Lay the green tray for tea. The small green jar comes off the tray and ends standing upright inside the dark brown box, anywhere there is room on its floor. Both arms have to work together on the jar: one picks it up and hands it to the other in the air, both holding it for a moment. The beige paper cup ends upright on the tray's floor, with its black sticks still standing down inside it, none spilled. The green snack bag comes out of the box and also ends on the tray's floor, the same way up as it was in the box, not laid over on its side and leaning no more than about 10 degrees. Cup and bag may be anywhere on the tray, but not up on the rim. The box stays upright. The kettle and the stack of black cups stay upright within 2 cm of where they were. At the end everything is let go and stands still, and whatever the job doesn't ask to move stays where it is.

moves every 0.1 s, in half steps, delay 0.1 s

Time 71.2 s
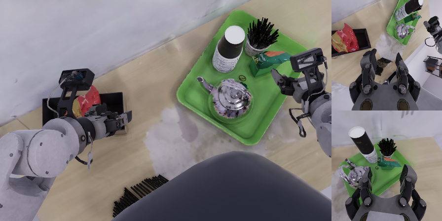C575 R576730343469547583594500535081e627628290 L472703302545577544588453492050e408660204

done
